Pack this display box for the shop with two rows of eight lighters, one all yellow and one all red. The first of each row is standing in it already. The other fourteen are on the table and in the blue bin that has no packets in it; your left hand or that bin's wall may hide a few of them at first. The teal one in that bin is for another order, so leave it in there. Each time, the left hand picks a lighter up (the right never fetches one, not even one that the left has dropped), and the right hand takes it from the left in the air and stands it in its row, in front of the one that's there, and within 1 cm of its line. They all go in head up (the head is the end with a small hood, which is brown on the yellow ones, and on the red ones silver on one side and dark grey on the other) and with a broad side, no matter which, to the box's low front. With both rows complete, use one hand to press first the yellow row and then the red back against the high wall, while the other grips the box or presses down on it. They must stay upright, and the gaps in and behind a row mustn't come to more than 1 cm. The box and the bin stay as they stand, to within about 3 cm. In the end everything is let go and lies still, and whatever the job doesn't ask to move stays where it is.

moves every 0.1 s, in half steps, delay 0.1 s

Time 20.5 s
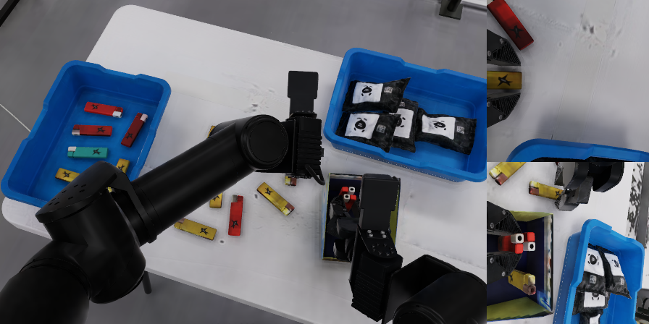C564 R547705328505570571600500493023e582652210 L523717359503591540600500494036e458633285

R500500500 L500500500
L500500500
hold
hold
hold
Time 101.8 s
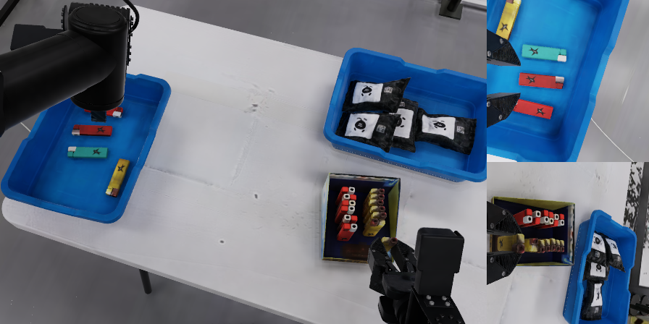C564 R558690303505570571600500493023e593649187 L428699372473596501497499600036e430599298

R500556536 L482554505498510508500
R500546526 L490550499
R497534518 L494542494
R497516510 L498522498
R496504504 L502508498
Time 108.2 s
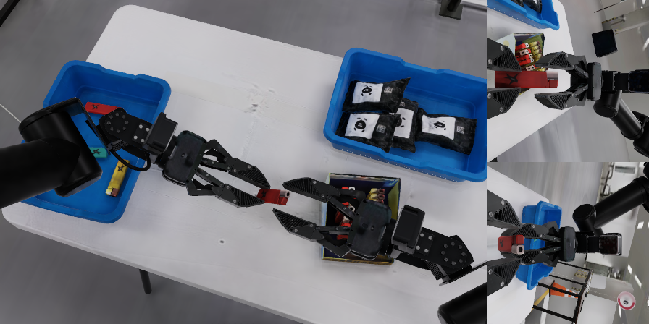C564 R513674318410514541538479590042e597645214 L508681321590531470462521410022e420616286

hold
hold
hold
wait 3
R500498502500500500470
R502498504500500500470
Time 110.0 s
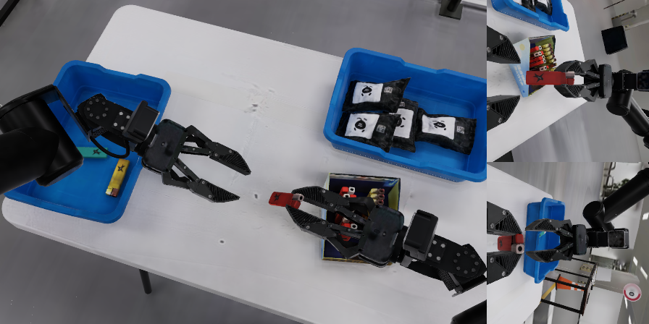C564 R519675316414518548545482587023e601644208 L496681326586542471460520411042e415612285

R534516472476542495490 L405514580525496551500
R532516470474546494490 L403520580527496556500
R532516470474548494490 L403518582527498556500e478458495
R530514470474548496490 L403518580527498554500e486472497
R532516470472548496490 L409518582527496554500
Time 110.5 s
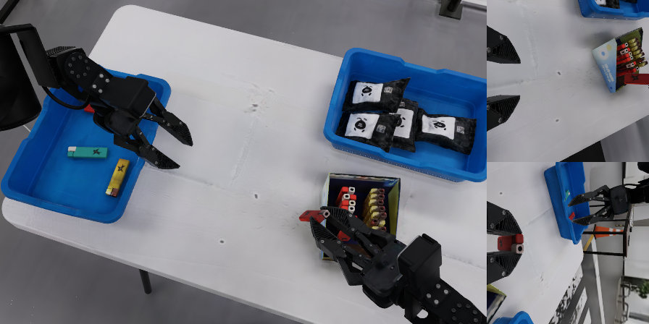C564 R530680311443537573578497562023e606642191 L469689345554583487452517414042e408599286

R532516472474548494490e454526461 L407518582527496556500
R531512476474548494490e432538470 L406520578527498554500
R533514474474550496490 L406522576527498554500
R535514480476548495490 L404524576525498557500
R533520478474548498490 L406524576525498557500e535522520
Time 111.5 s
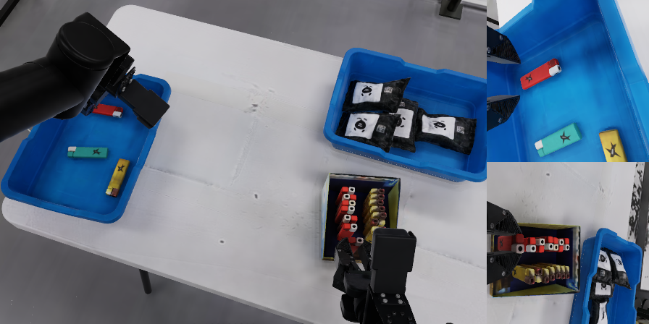C564 R546696305504570571600500494023e575655186 L422704383464589529445505416042e422602294

R499534516e523498521 L482536507
R505518510 L490518503
R502508502 L496506500
hold
hold
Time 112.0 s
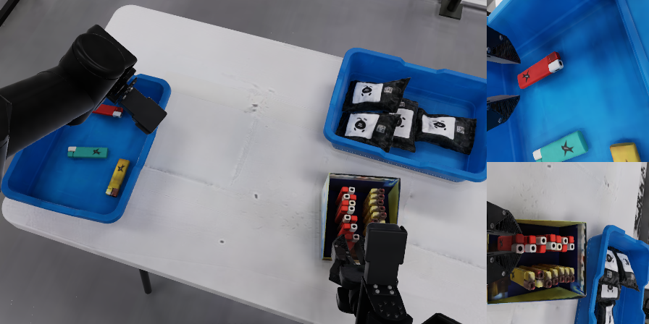C564 R546701308505570571600500493023e577655189 L418709385460587530446504416042e429608295

hold
R502506504 L502508500500504500500
R500510508 L504514500500506500500
R501512510 L500518500
R499512512500502500490 L498520502500502500500
R499508510 L496520502
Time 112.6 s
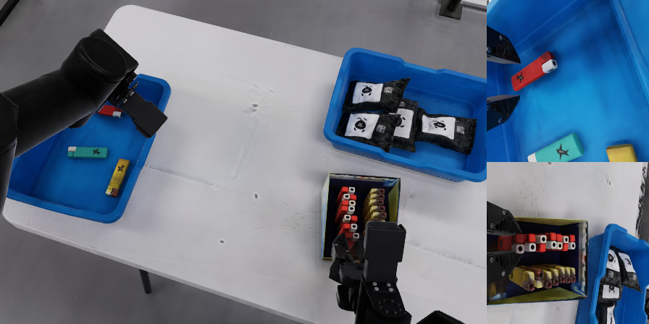C564 R546704310505570571600500493023e578655190 L419713385461587531443504418042e431609295

R498508504e517496513 L494518500
R500506502e523496511 L496512500
R504506502 L498506500
R500504500500500500514 L500502502500500500469
R500504498500500500508 L500502500500500500469
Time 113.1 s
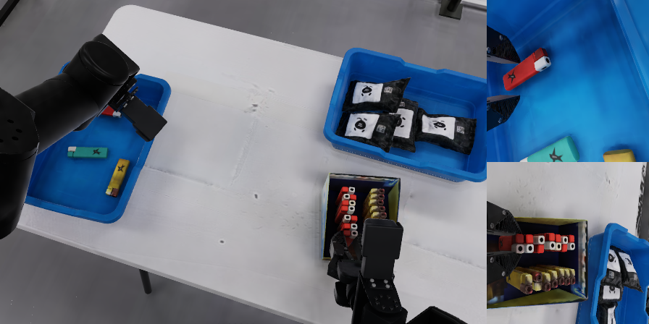C564 R546704311505570571600500492024e580654192 L418715385461587531443504418039e433611295

R500504498498500500505 L500502500500500500477
Re514496507 L500500500500500500489
R502494494e518496503 L502484498500500500489
R503484488 L504468498500500500489
R495472478500498500500 L506438498
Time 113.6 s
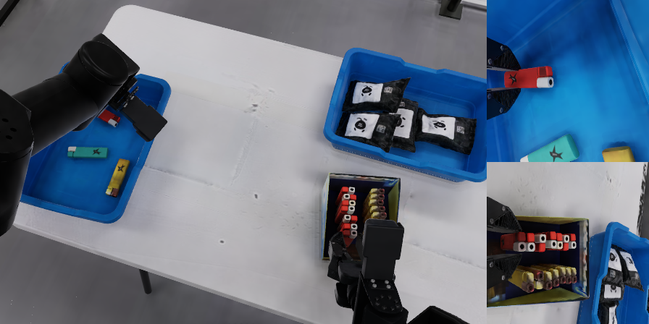C564 R546704310505571571600500492031e582654192 L418714385461587531443504418023e431610295

R494464472502498500500 L512418495
R487458479504488500500 L535418482499502488490
R479458483504478500500 L556426469497502478490
R474458500508466498512 L579444449492500466490
R467460510512458497512 L598460436490500459490
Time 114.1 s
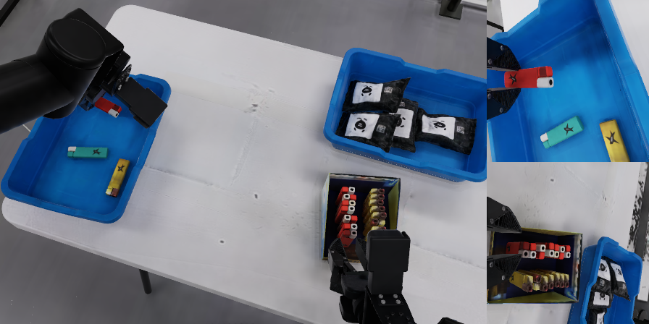C564 R543695305497568573600500505032e588652190 L426697378470591528444507417023e415598291

R469460514512456495509 L608470427485500455490
R467460514512454497500 L610472425485500453490e456500463
R467460516512454495500 L610472425485500453490e460504464
R469460516512456495500 L609476417483500453490
R465458516512454497500 L610474421485500453490
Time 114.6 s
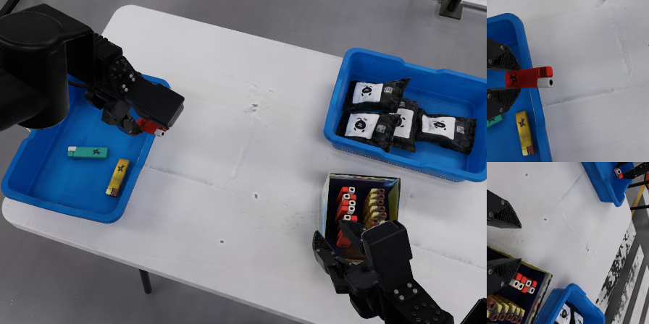C564 R532684309465560571587494548042e605642199 L457689356515598513451519415023e403595282

R469462516512454497500 L608476421483500455490
R471466516512456495500 L605476420481500455490
R471466516512456495500 L607476419481502455490
R469466516512456497500 L603476420481500455490
R473466516512456497500 L603478420479500455490e497528488
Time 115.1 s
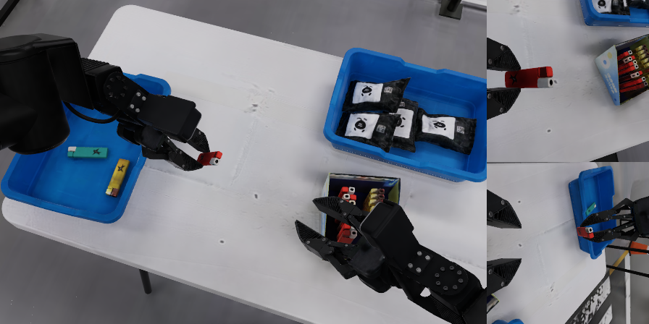C564 R524675312440555558562486577042e614634210 L483683338551586499460523411023e400596278

R471476518510464497500 L594486428482502461490e504534492
R471484522508472498500 L590492435484502467490
R463500520504480500500 L569502454489502479490
R467510524502490500500 L552512471493500486490
R473514516 L531516488498500494490
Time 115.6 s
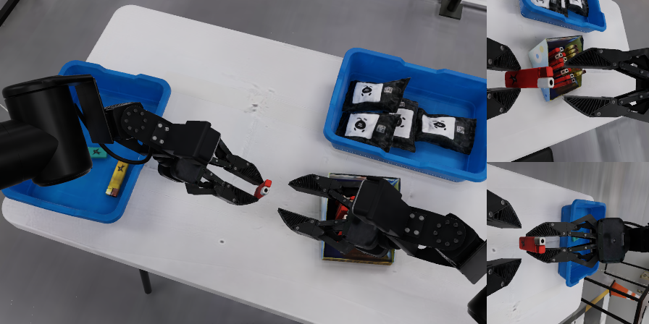C564 R515671316427552544539479590042e613630220 L505681322574566489466522409023e401602277

R481512511 L516516493
R490506507 L506508500
R496500502 L502504500
hold
hold
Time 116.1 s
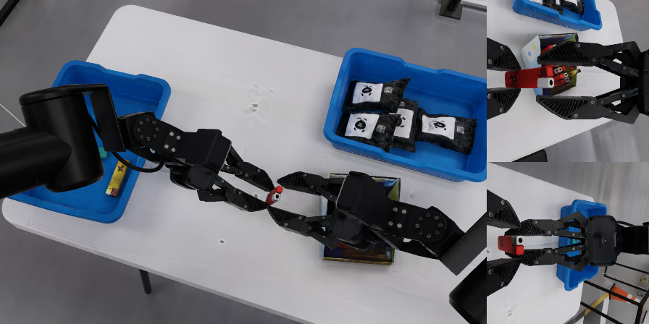C564 R512674318427553543538479590042e610632223 L509683321575565488466522409023e403605278

hold
R500496502
R504494500
R504494500500500500470
R506494502500500500470
R504496502500500500478
R502498502500500500489
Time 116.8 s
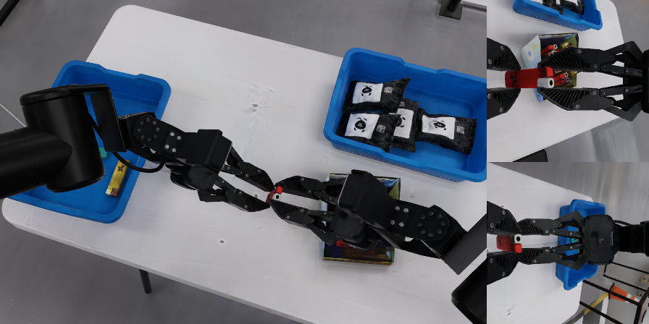C564 R512673318426552543538479590024e611631223 L509683321575565488466522409023e403605278

R502498502500500500489 L498500502500500500515
R502498502500500500489 L498500500500500500515
R508494498 L488492503500498500507
R514492493 L480484501
R521492487498508500490 L459478510496490504500
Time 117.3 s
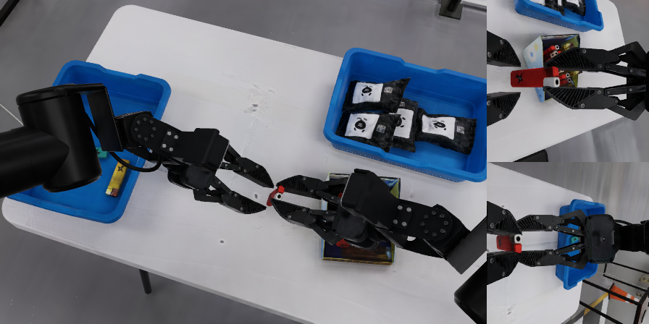C564 R513672318426552543538479590024e611631222 L507683321575566489467522408034e402603277

R529494482496514500490 L443476515494482506500
R533502476494526502490 L421490527491466511500
R537510474492538502490 L410504531487452515500
R534520466488544503490 L400516534483442517500
R534522466486548505490 L400522534483438517500
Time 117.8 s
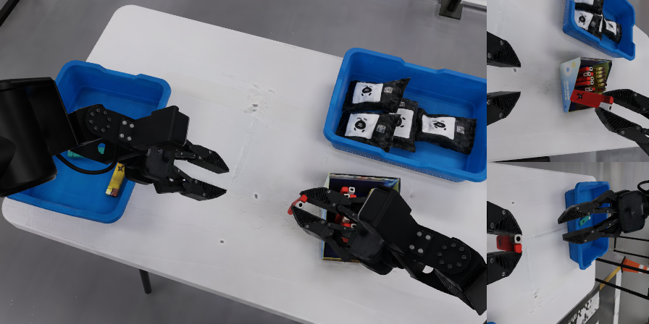C564 R524673313441555559562485577024e613633211 L485682329567574507501509400033e393594269

R534522466486548505490 L398524534485438513500
R534522468486548505490 L400522534487436509500
R532522468488550505490e440554437 L394524534486434507500
R534524468488550505490e426558436 L396524534488434505500
R530524464486550507490 L392526536490432501500
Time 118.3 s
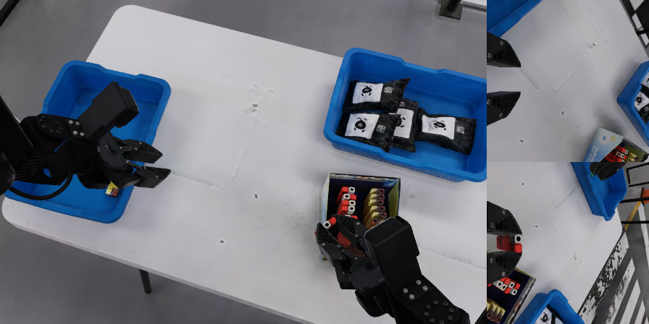C564 R533679307468560573589492546024e605643198 L460688339550581531553500415033e388588262

R536524468486550505490 L392530534492432496500
R532526470486548507490 L394532534494434496500
R534528472486548507490 L400534532496438494500
R527538482488540505490 L433542524498452494500
R520548495490530503490 L459552516498464498500
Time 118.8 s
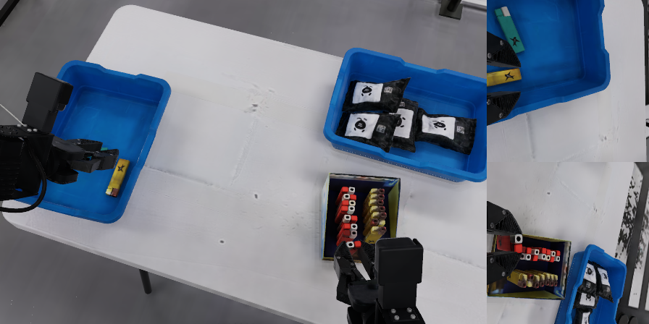C564 R543685300498568573600499503023e585653186 L434695348528581551591494459033e387588259

R513554511494516502490 L500558506498482498500
R505558522498506502490 L522560501498494498500
R503548520 L526548498
R501536514 L518534499
R498518508 L506516500e504518498
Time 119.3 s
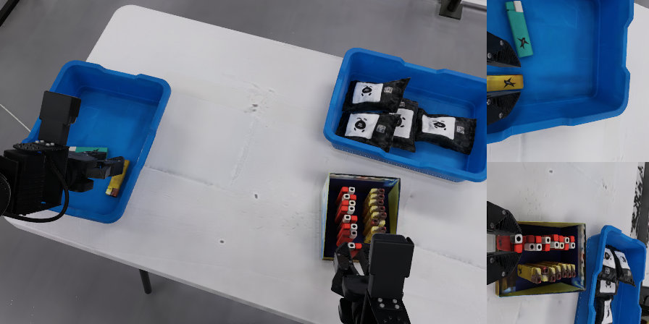C564 R546697303505570571600500492023e579654186 L435708350523582553595492471033e390595264

R498506502e510498507 L502506498e500512494
Re510498505
hold
hold
hold
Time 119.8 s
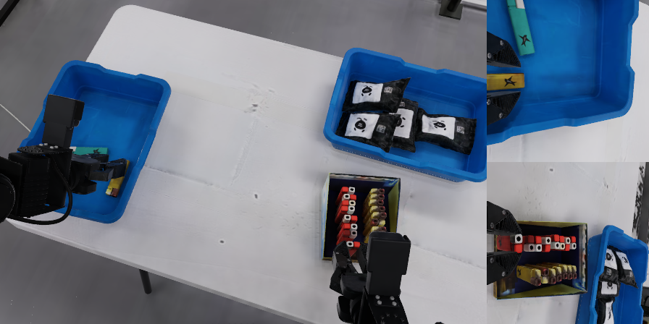C564 R545698304505570571600500492023e581654187 L436709350523582553595492471033e390597264

R500504504 L502504502502500500504
R503504512 L504508504
R503502512 L504510502
R501500512 L504512502
R501502512 L504514502
R501500510e513498515 L502510500
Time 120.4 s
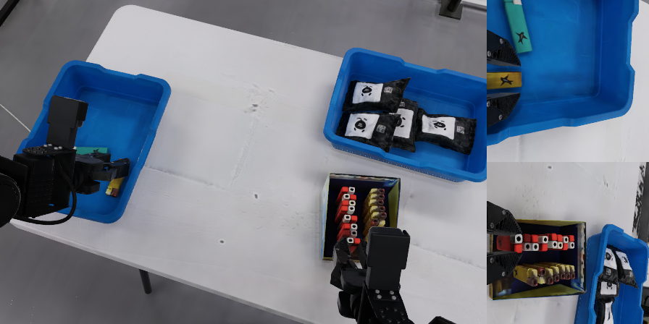C564 R546699306505570571600500492023e581654189 L437711351523581553595492471036e391599265

R500504506e515496513 L500510502
R500510506 L500514502
R498510502 L502512500
R500510500 L502512500
R500512500 L502514502
